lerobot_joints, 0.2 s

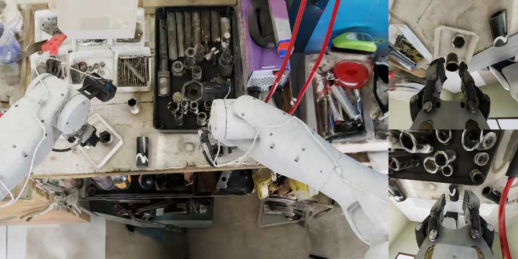R joints -2 -71 1 -74 4 54 71, 483 -43 42, 9 10 -99, 3 -99 -10, 41. L joints -21 -51 29 -76 -15 -5 -71, 493 268 85, 0 0 -100, -59 -81 0, 29. Camera 191 27 1166, 28 -1 -96, -4 -100 0
{"right_j1.pos": -2.0, "right_j2.pos": -71.2, "right_j3.pos": 1.2, "right_j4.pos": -73.9, "right_j5.pos": 4.5, "right_j6.pos": 53.8, "right_j7.pos": 71.3, "right_grip.pos": 34, "left_j1.pos": -21.2, "left_j2.pos": -51.5, "left_j3.pos": 29.0, "left_j4.pos": -75.7, "left_j5.pos": -15.5, "left_j6.pos": -5.1, "left_j7.pos": -71.2, "left_grip.pos": 24}

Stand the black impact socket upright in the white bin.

{"right_j1.pos": -3.5, "right_j2.pos": -72.2, "right_j3.pos": -0.1, "right_j4.pos": -71.8, "right_j5.pos": 6.4, "right_j6.pos": 52.5, "right_j7.pos": 68.2, "right_grip.pos": 34, "left_j1.pos": -18.6, "left_j2.pos": -52.4, "left_j3.pos": 29.8, "left_j4.pos": -74.7, "left_j5.pos": -14.5, "left_j6.pos": -5.0, "left_j7.pos": -68.8, "left_grip.pos": 14}
